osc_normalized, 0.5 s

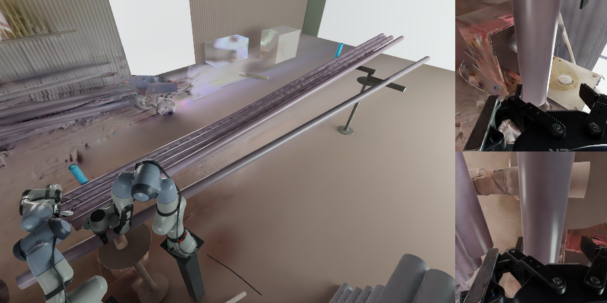R 363 19 -104, 37 8 -92, -90 28 -34, 88. L 554 233 -68, -54 60 -59, -63 17 76, 88. Camera -697 109 1242, 44 -60 -67, -81 -59 0

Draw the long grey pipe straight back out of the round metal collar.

[0.000, 0.000, 0.000, 0.000, 0.000, 0.000, -1.00, 0.001, 0.003, 0.001, 0.004, 0.001, -0.010, -1.00]
